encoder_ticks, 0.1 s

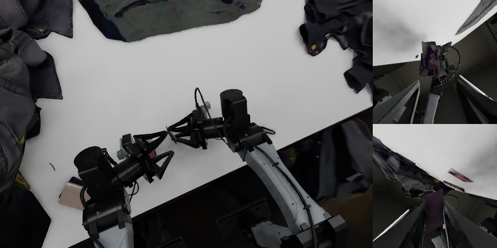R joints -1 114 69 -19 -67 86, 407 -22 102, 19 92 -35, -87 -1 -49, 34. L joints 0 106 68 -23 69 -89, 391 16 151, 18 -93 -31, 86 0 51, 70. Camera 493 36 701, -12 -16 -98, -32 -93 19
2036,3347,2834,1830,1285,3028,34,2050,3255,2826,1788,2833,1039,70

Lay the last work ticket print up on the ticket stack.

2044,3311,2829,1878,1242,3062,30,2033,3229,2806,1863,2853,983,71
